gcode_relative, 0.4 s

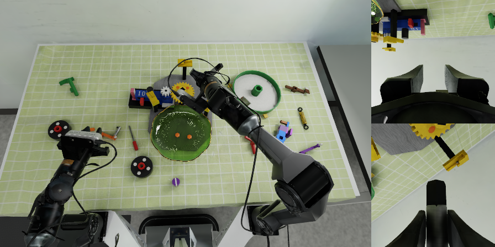R 439 -107 244, 77 3 -64, 36 80 47, 20. L 266 259 218, 90 -15 -42, 17 99 0, 30. Camera -3 1 868, 41 -4 -91, -4 -100 3

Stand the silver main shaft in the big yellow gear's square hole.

T1 G91 G1 X19.7 Y32.7 Z20.4 A-12.8 B-7.8 C6.6 S0.0
T2 G91 G1 X0.0 Y0.0 Z0.0 A0.0 B0.0 C0.0 S30.9
